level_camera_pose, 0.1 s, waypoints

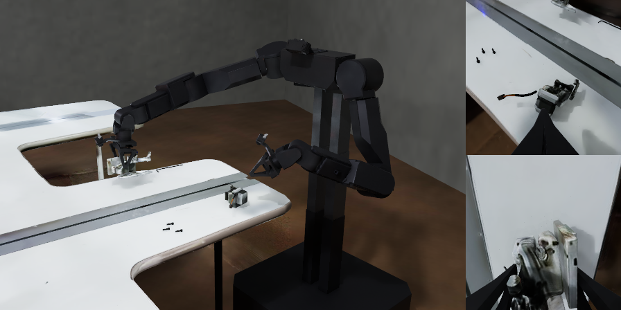R -410 680 1779, -11 99 -7, -55 0 83, 59. L 68 651 1601, -82 54 17, 20 0 98, 0. Base. Camera 783, 0 34 94, 100 0 0
R398670695489599493445500583059 L517663650418554517520500598000 B500500500

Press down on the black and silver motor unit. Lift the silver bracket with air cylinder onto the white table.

R395673697487599492447500585019 L518662650418554517520500598000 B500500501
